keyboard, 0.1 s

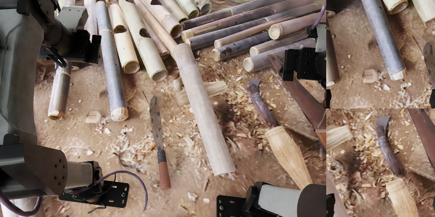R 339 396 345, 8 87 49, 99 -2 -13, 90. L -210 404 412, 5 88 47, 99 0 -11, 90. Camera 705, 1 85 53, 100 -1 0

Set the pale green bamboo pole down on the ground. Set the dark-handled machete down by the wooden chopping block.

R> a3 f1 w1 L> d2 f1 s2 x5
